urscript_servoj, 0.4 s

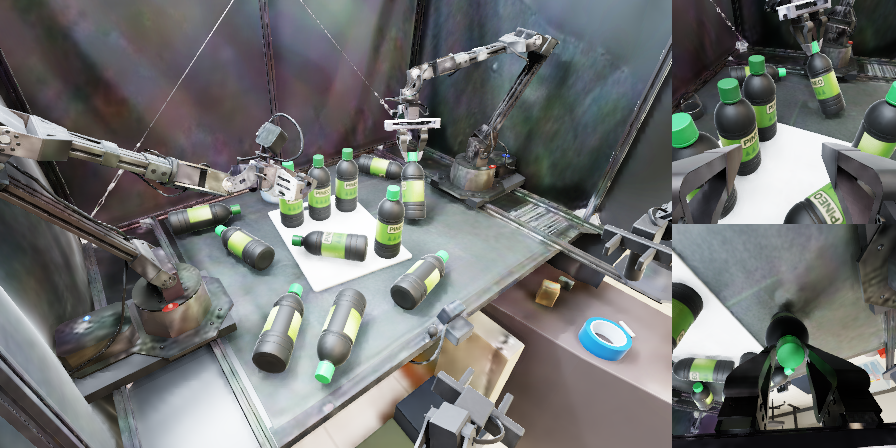R joints -31 -22 38 17 75 85, 62 -241 165, -25 12 -96, -51 -86 2, 29. L joints 5 -31 65 -25 -18 20, 56 128 214, 20 -92 -33, -98 -22 1, 66. Camera -570 479 604, 66 -47 -59, -58 -82 0
servoj([-0.5453, -0.3784, 0.6677, 0.3042, 1.3096, 1.4844]) # right
rq_move(145) # right
servoj([0.0851, -0.5405, 1.1353, -0.4341, -0.3076, 0.3565]) # left
rq_move(3) # left

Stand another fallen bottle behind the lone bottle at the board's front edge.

servoj([-0.3454, -0.3687, 0.4945, 0.2675, 1.3966, 1.5280]) # right
rq_move(255) # right
